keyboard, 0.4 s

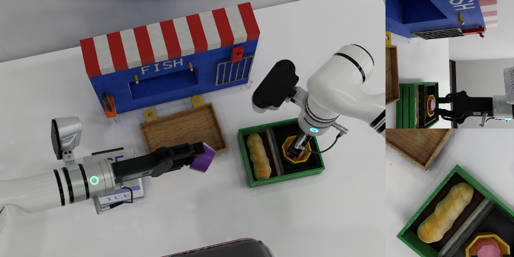R 211 965 298, 1 100 -1, 60 0 80, 31. L -2 817 235, 92 24 30, 24 -97 6, 46. Camera 1032, 0 95 33, 100 0 0

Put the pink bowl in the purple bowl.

R> f5 x1 L> x12
